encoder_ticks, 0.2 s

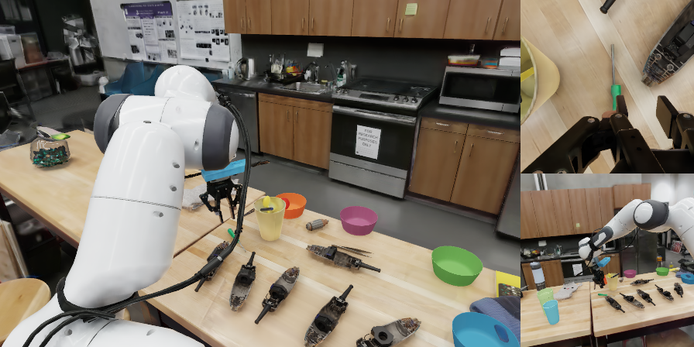R joints 17 37 15 -85 -19 107 -16, 586 277 96, -13 -26 -96, -81 58 -4, 34. Camera -125 -305 676, 76 48 -43, 52 -85 -4
2237,2469,2224,1078,1828,3263,1861,34

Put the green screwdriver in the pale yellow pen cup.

2274,2611,2218,1298,1808,3153,1795,34
